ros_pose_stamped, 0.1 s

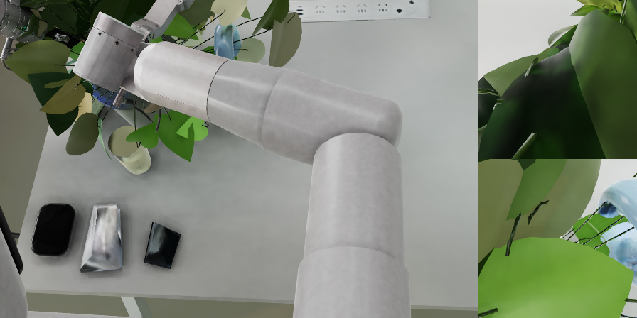R 540 24 131, 47 -6 -88, -44 -88 -18, 14. L 607 168 132, 32 -37 -87, -44 -87 21, 14. Camera 9 -211 857, 46 14 -88, 5 -99 -13
right_pose: {position: {x: 0.5404, y: 0.0239, z: 0.1311}, orientation: {x: -0.938, y: 0.244, z: -0.244, w: 0.030}}
right_gripper: {position: 0.0141}
left_pose: {position: {x: 0.6067, y: 0.1683, z: 0.1321}, orientation: {x: 0.946, y: -0.202, z: 0.200, w: 0.155}}
left_gripper: {position: 0.0142}

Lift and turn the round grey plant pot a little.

right_pose: {position: {x: 0.5405, y: 0.0235, z: 0.1314}, orientation: {x: -0.938, y: 0.245, z: -0.245, w: 0.030}}
right_gripper: {position: 0.0000}
left_pose: {position: {x: 0.6081, y: 0.1700, z: 0.1342}, orientation: {x: 0.946, y: -0.200, z: 0.204, w: 0.154}}
left_gripper: {position: 0.0004}
